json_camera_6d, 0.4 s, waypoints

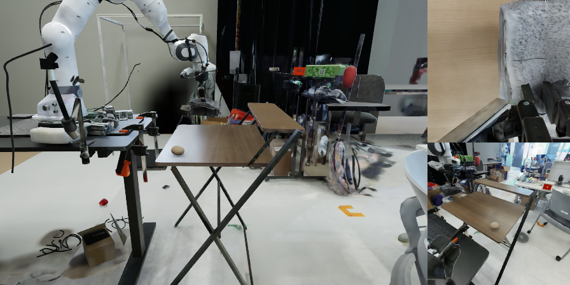R -59 -233 1529, 5 91 40, 5 -41 91, 16. Camera 357, 0 -96 -28
{"arm": {"position": [-0.059, -0.233, 1.529], "rotation": [-0.998, 0.026, 0.062, 0.046, -0.406, 0.913], "gripper": 0.016}}

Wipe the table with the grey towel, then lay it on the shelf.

{"arm": {"position": [0.011, -0.328, 1.464], "rotation": [-0.977, 0.195, 0.088, -0.013, -0.463, 0.886], "gripper": 0.000}}
